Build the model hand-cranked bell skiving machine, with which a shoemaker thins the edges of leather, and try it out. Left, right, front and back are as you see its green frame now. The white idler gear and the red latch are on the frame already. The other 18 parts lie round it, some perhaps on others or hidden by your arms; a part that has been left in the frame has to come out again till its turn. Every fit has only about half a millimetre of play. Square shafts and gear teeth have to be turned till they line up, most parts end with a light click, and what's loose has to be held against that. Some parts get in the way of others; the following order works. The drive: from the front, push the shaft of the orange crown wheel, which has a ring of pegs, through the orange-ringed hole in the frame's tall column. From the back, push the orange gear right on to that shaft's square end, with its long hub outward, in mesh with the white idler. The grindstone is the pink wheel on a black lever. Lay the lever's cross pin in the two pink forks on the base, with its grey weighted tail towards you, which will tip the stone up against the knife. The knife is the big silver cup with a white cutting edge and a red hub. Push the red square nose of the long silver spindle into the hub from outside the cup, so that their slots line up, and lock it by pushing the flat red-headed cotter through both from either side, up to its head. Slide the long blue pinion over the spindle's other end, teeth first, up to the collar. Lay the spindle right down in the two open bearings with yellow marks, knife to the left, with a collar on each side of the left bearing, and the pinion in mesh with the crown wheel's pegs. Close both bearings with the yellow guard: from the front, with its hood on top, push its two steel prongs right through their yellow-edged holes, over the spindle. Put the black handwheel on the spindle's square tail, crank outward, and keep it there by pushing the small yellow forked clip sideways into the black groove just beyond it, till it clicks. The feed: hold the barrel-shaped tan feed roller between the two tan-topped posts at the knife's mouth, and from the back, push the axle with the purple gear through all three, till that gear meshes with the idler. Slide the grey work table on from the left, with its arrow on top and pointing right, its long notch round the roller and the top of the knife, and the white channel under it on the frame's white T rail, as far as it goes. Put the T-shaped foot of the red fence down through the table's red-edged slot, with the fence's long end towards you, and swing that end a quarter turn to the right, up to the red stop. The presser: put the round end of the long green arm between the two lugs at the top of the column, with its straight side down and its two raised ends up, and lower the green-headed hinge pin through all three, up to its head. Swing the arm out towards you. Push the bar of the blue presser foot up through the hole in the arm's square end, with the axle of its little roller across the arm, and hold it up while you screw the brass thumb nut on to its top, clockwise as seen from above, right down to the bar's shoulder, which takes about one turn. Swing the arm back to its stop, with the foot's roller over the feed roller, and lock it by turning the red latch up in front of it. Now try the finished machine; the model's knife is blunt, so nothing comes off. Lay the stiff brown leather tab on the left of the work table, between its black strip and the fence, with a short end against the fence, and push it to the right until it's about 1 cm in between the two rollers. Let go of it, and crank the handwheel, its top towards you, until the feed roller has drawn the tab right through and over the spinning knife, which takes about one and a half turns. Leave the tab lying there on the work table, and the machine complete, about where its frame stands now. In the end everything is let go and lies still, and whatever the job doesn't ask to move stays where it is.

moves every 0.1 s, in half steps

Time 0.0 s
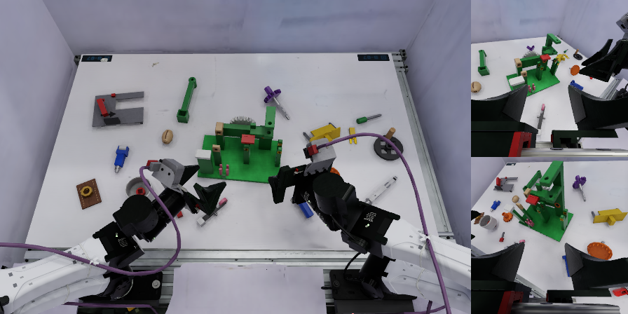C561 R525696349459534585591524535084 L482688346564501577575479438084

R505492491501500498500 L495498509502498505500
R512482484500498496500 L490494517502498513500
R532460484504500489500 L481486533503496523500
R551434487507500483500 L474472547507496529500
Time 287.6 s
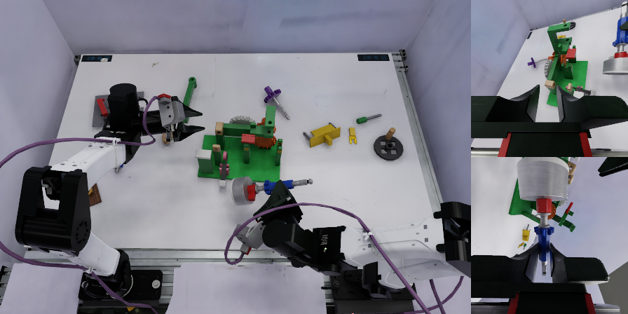C561 R521702343467536587464410524021 L477689383595518525519532407034

R478438538516506582490
R466452548515504575490
R455466555516502566490
R452480558514500553490
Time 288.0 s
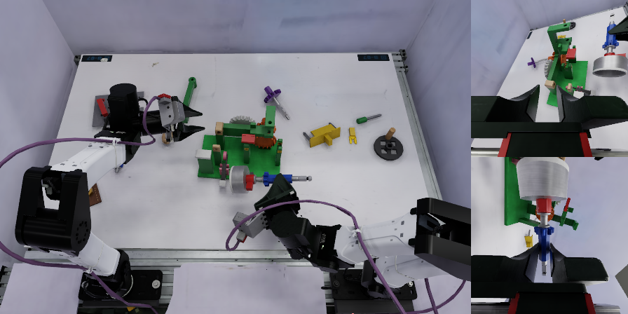C561 R520705349465528590481404523021 L477689383595518525519532407034

R452480553514498549490
R455470548515496547490
R458456538516496546490
R463448537515496543490
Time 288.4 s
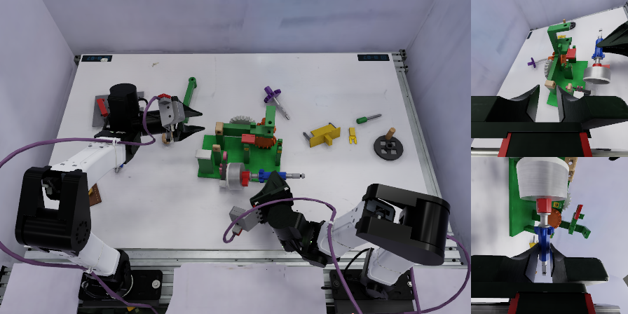C561 R518712355464527589485404523021 L477689383595518525519532407034

R466440536516496541490
R469440535515498538490
R469442535514498536490
R468442533514498533490
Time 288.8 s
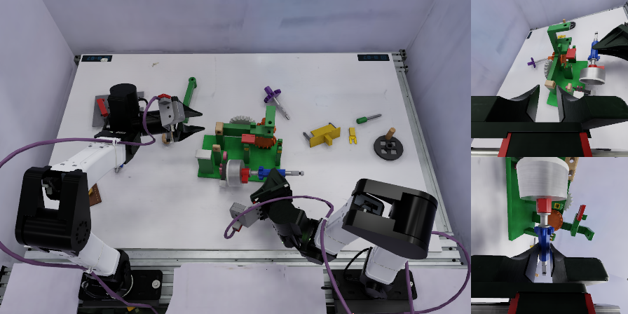C561 R518714358464526589487404523021 L477689383595518525519532407034

R465436529515498534490
R466432532515498534490
R468432533515498534490
R470432533515498534490
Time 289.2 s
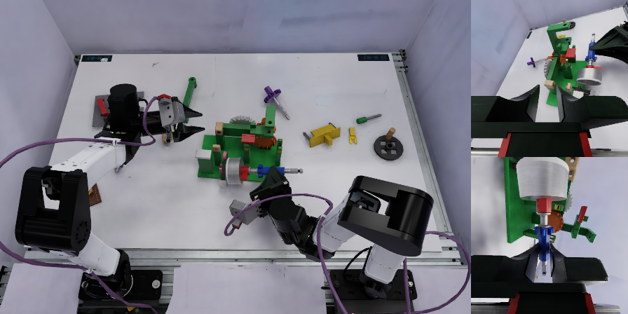C561 R518714360463526589488403523021 L477690383595518525519532407034

R470432529516498532490
R469432522515498531490
R469432519515498531490
R469432519516498532490
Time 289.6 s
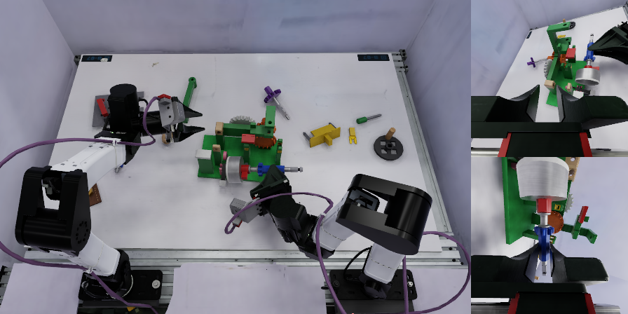C561 R518714361463526589488403523021 L476690383595518525519532407034

R469430519516500532490
R472434517515500531490
R482448511511500525490
R493466505508500518490
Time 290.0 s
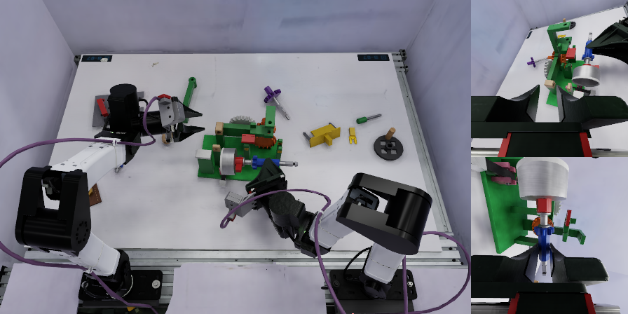C561 R514709363460518590497402518021 L476690383595518525519532407034

R499478502505500512490
R500484500502500508490
R500492500
R503496499
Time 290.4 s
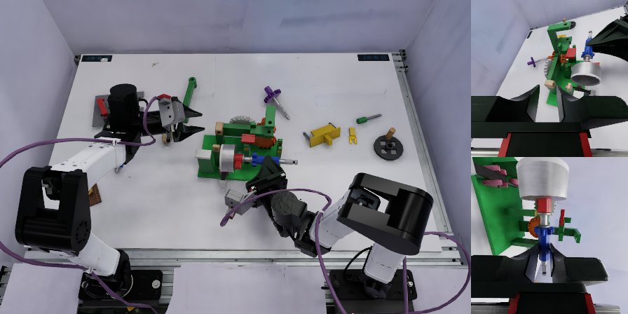C561 R514706363460515590501401516021 L476690383595518525519532407034

hold
hold
R501506498
R501506498
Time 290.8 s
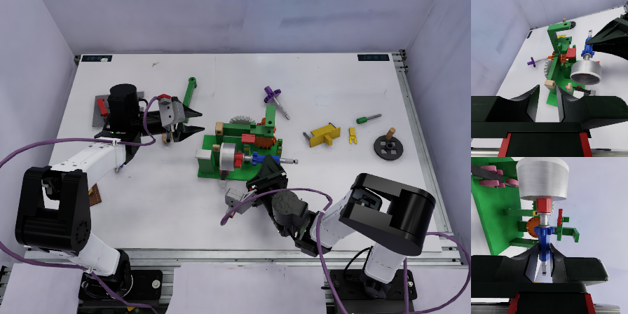C561 R514705363460514591502401516021 L476690383595518525519532407034

R501506498
R501506498
R501506498
R501506498
R501508498
R501506498
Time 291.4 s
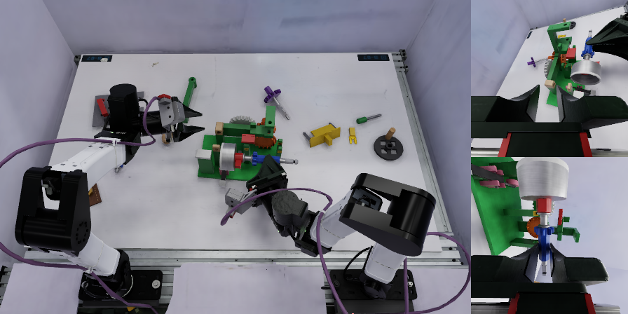C561 R514706363460514591502401516021 L476690383595518525519532407034

R501506498
R501504498
hold
hold
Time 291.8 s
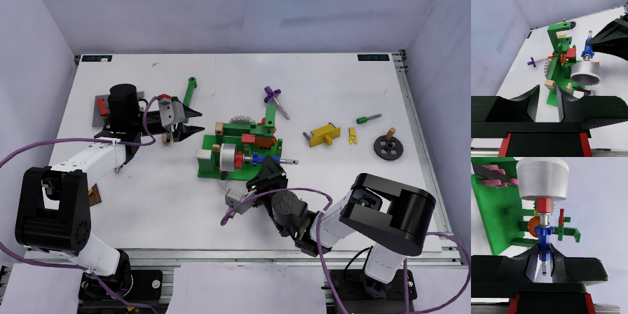C561 R514706363460515590501401517021 L476690383595518525519532407034

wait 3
R499508506
R498514512497500498490
R497514514
R498514512
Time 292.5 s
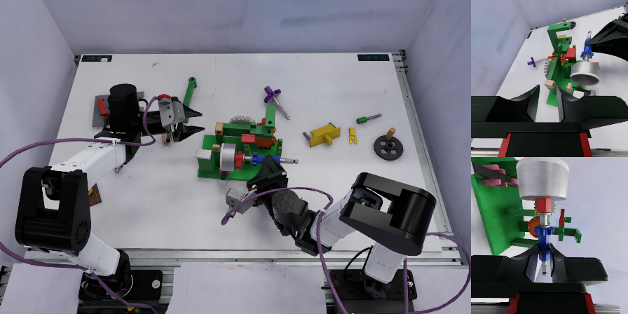C561 R514706364460515590501402517021 L476690383595518525519532407034

R497514510
R493512508
R493512508
R495512509
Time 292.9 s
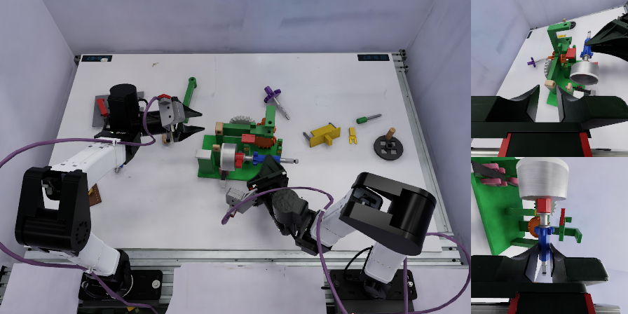C561 R514707364460516590501402518021 L476690383595518525519532407034

R497510514
R495504520497502501490
R496494528
R496488532499500506490
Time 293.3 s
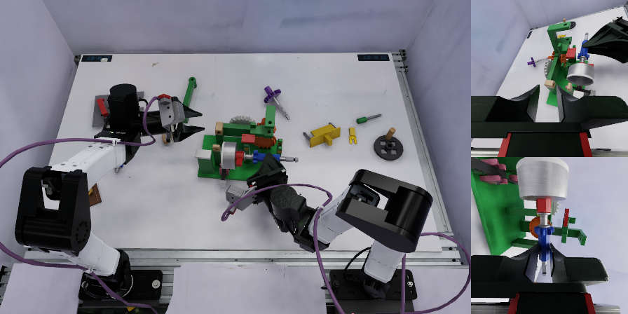C561 R515708367461517590501402519021 L476690383595518525519532407034

R498490533499498506490
R498490533500498504490
R494490531
R491490532
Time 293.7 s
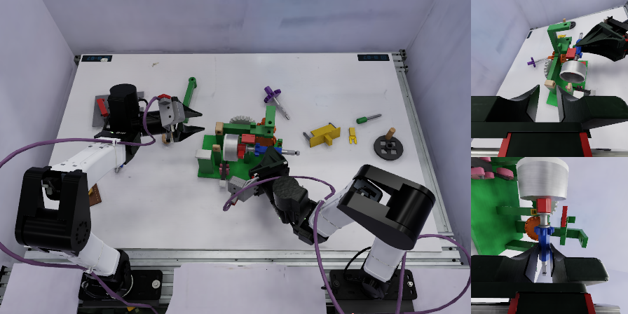C561 R516707372461517591503402520021 L476690383595518525519532407034

R489492524
R490496522
R489500519
R490498522
